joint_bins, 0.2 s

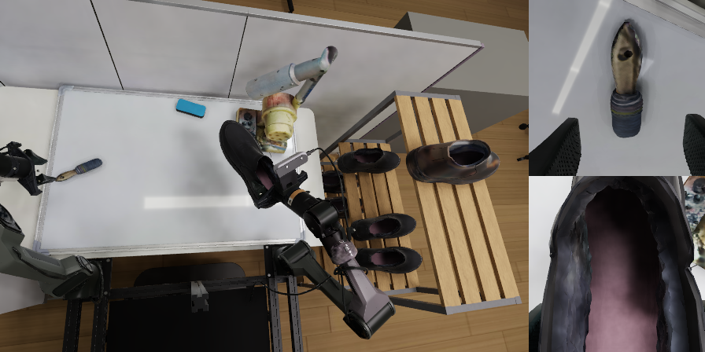R joints 29 46 -49 -1 52 -2, 216 -203 313, 62 32 -72, 47 -88 1, 74. L joints 35 104 -64 -26 58 -68, 310 423 106, 18 -34 -92, 89 45 1, 55. Camera 2 7 1057, 27 -25 -93, -9 -97 24

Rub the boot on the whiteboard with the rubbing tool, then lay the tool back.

113 116 126 109 137 154 84 128 128 128 128 128 128 139
